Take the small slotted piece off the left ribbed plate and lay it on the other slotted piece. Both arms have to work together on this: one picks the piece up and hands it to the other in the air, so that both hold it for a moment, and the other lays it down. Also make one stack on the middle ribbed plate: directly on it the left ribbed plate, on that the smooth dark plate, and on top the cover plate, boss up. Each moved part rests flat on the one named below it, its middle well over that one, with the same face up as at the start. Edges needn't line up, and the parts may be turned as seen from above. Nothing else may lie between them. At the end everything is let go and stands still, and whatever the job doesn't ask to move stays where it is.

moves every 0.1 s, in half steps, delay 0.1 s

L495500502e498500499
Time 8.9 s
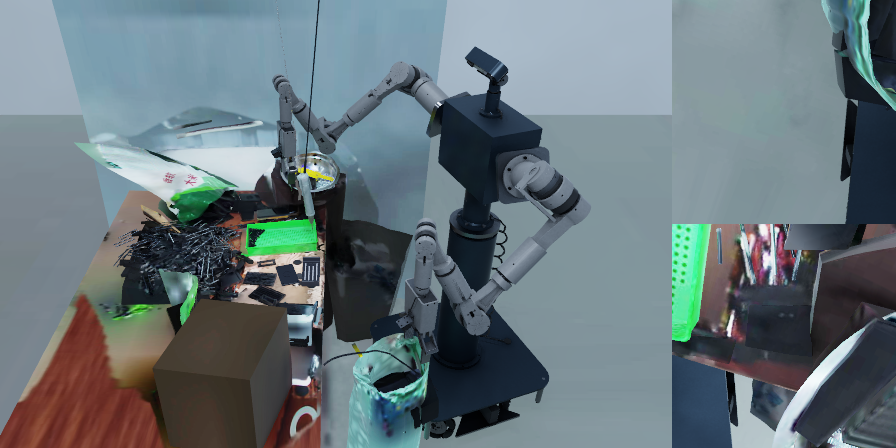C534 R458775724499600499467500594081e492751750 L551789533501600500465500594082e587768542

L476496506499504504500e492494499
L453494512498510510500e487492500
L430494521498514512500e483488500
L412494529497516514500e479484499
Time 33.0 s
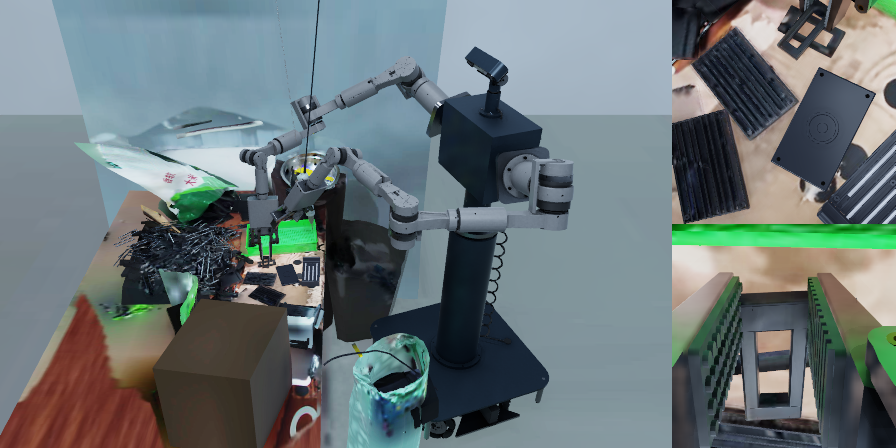C534 R442814665502597474600500509022e481730746 L459767646453585526570517569080e542703566

R498500499500500500513
R500500500500500500505
hold
hold
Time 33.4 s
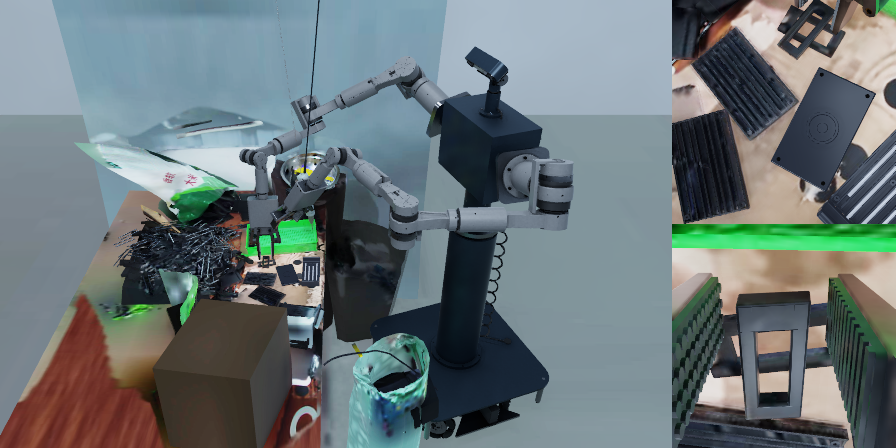C534 R442814665502597474600500509034e481730746 L459767646453585526570517569080e542703566

hold
R500482500
R500464500
R495440507500500500540
R492422516500500500540
R483418528499500502537
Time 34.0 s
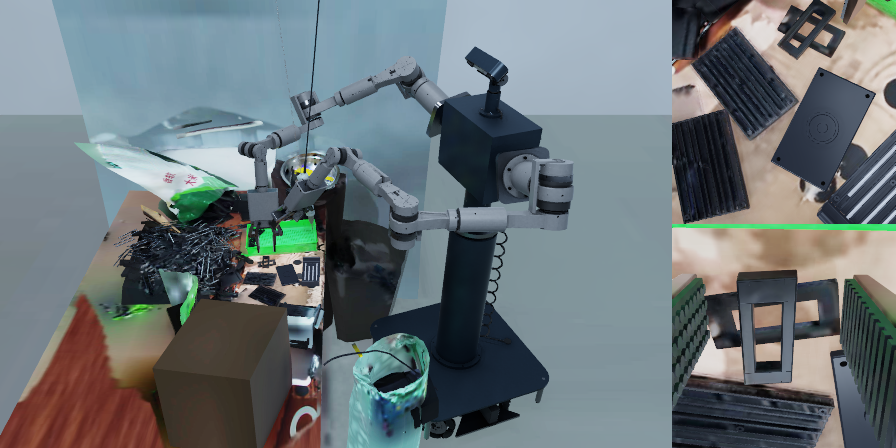C534 R442806667503597475600499509053e479726749 L459767646453585526570517569080e542703566

R482420538499500502518
R480422542499502502508
R481422540
R487456523
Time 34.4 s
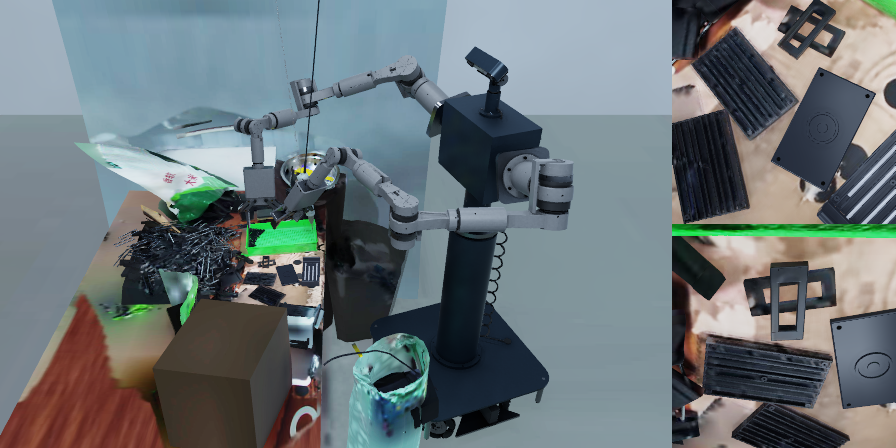C534 R439789674502597475600500509078e476719755 L459767646453585526570517569080e542703566

R493488506
hold
hold
hold
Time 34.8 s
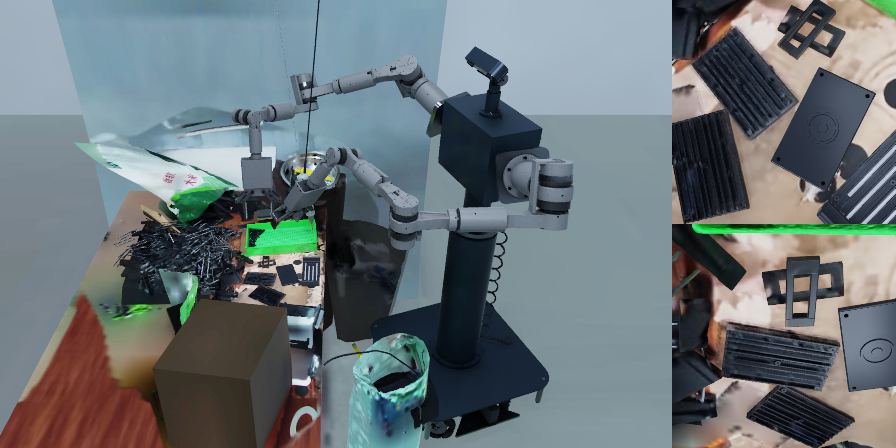C534 R437784675501597474600501508078e476716757 L459767646453585526570517569080e542704566

L489510494504496501500e502512494
L469540476511488504500e507540481
L448580451519478505500e517574466
L440614425523470506500e527600455
L452634412524468509500e540614451
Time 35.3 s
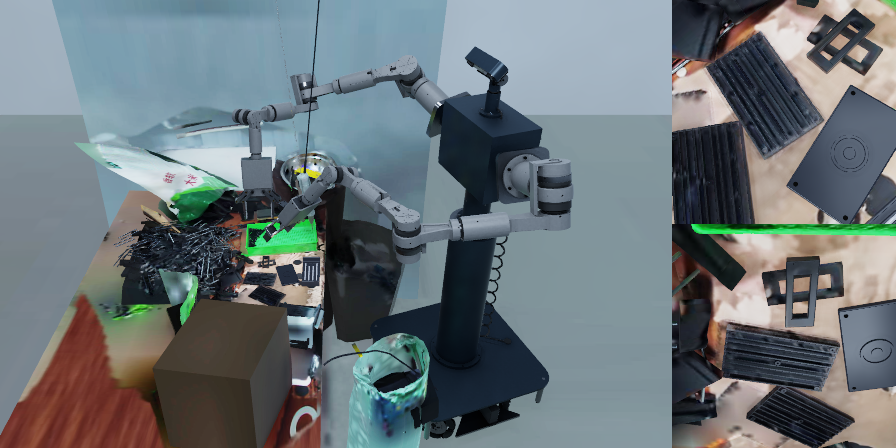C534 R437784675501597474600501508078e476716757 L451778639447579529561512578080e545714561

L472644409523472508500e550614450
L493640414518478504500e555602456
L510616431515484501500e549580467
L513574458508492501500e534548478
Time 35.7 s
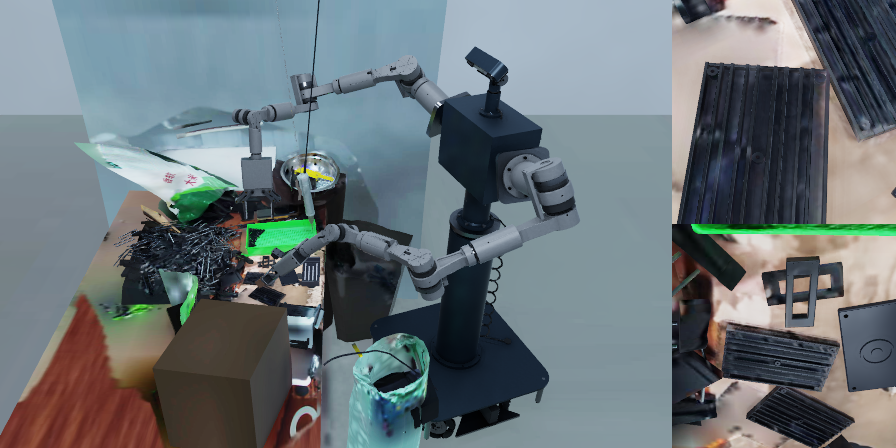C534 R437784675501597474600501508078e476716757 L445805622437571530545502589080e554735552

L507532481e514518492
L501506496
hold
hold
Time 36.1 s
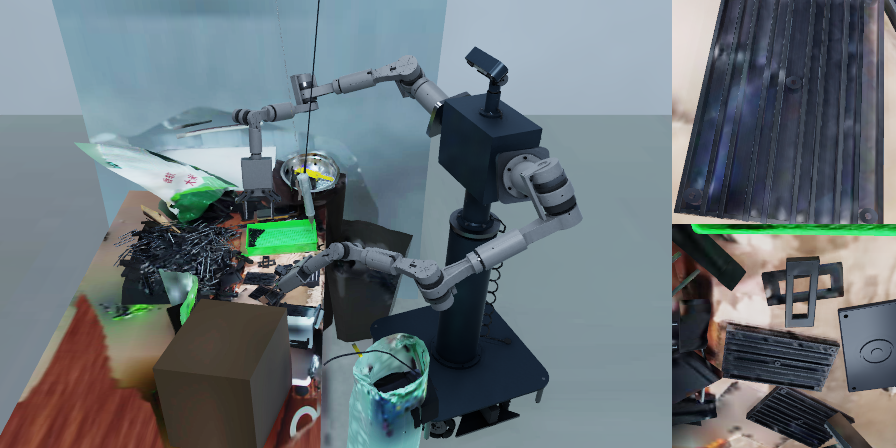C534 R437784675501597474600501508078e476716757 L447813618436571530542500591080e558741550

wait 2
L499508502501502498500e500502506
L493522506501506498500e498506518
L490524505e499506521
L496514505e498504510
hold
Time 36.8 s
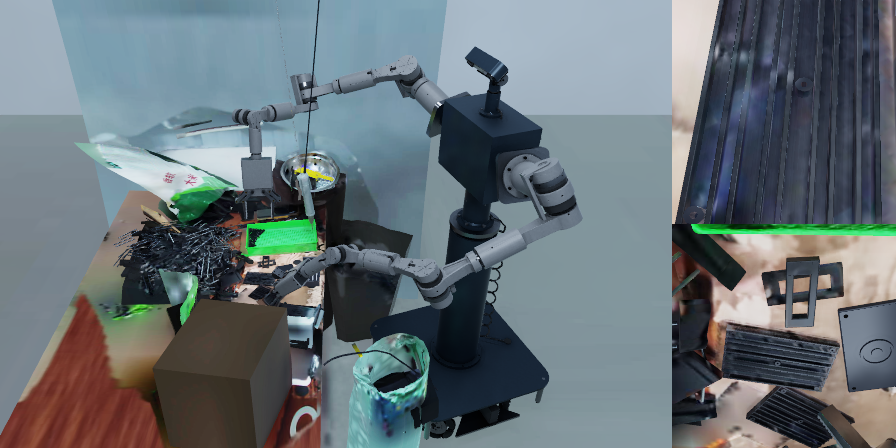C534 R437784675501597474600501508078e476716757 L445815618437571532544499590080e558741552

hold
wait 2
L500502500499502502500
L501504503
L502506501
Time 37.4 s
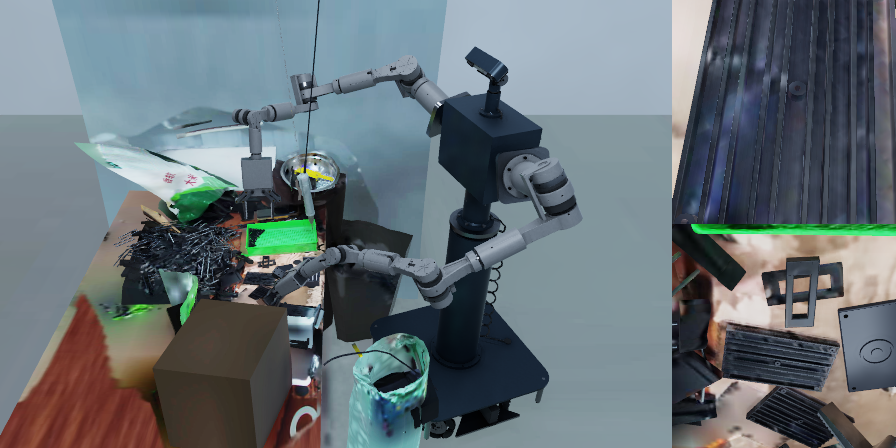C534 R437784675501597474600501508078e476716757 L445815619437571532545500589080e557741552

L500506500
L500504500500502500493
L500502500500502500493
L500500500500500500486
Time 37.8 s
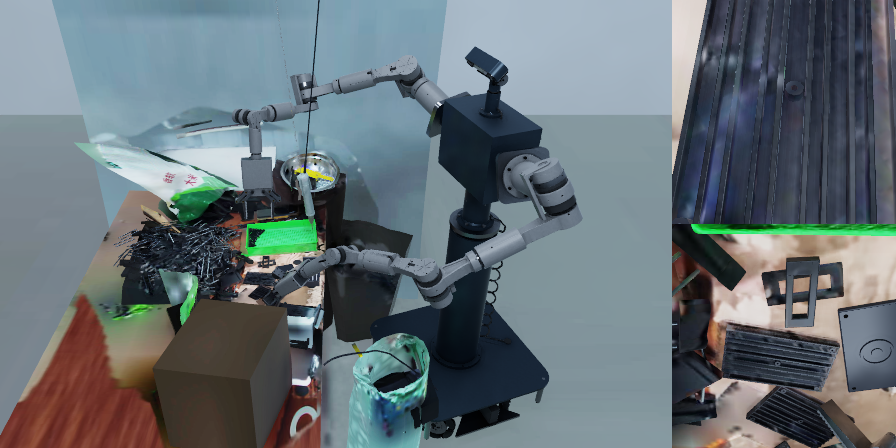C534 R437784675501597474600501508078e476716757 L445816619437570533546500589076e557741553

L500500500499500502486
L500500500499500502486
L501500498500500500486
L500500500500500500493
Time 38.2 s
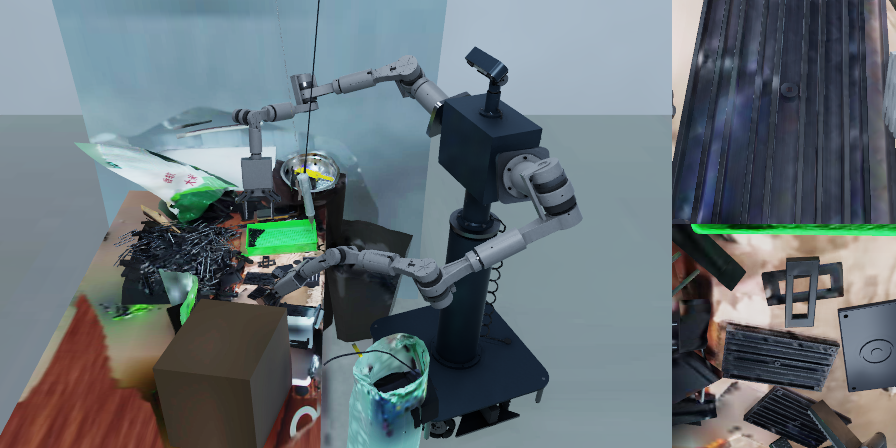C534 R437784675501597474600501508078e476716757 L444816619436570533545500589066e558741553

L500500500500500500493
L501492498500500500493
L502484494
L501464496
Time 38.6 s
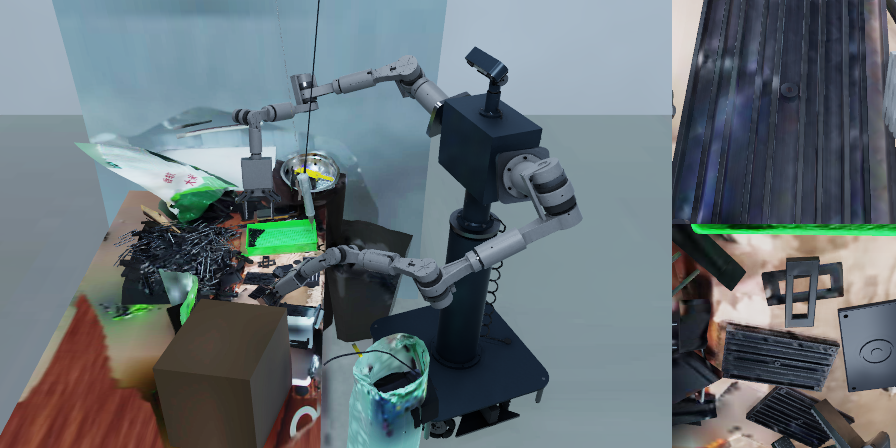C534 R437784675501597474600501508078e476716757 L445815619437570533546500589066e557741552

L499448497
L497464501
L498488499
hold
